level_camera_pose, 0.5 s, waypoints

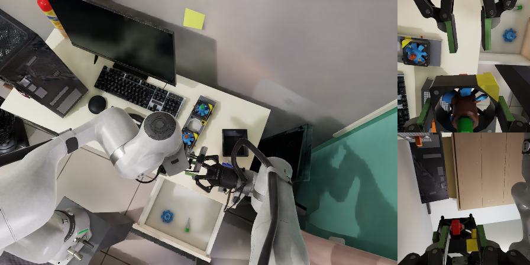R -26 916 142, -97 2 26, -26 -3 -97, 34. L -88 871 172, -2 100 0, -31 -1 -95, 73. Camera 1147, 1 96 29, 100 -1 0
R494729286403502526474497403034 L478718293498600500469499405073

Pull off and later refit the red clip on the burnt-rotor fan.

R494728287405500531469500405034 L477717293499600500469500405033
